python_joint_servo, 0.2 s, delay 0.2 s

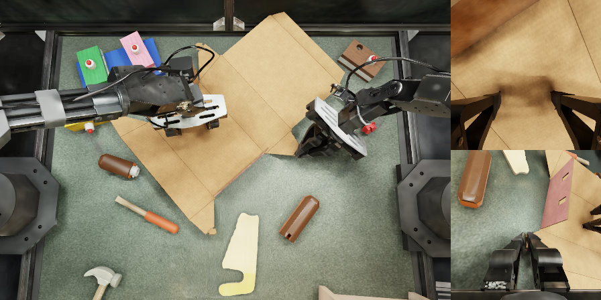R joints -46 3 50 64 46 21, 110 -153 59, -33 61 -72, 50 76 41, 2. L joints 24 24 11 1 55 -76, 173 79 15, 0 -1 -100, 20 -98 1, 58. Camera -1 2 712, 18 1 -98, 1 -100 0
right.servo_j([-0.797, 0.049, 0.867, 1.119, 0.809, 0.362])
right.gripper.move(0.002)
left.servo_j([0.411, 0.421, 0.184, 0.021, 0.963, -1.333])
left.gripper.move(0.058)

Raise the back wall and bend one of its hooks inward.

right.servo_j([-0.752, 0.069, 0.719, 0.912, 0.893, 0.896])
right.gripper.move(0.000)
left.servo_j([0.424, 0.433, 0.192, 0.031, 0.967, -1.338])
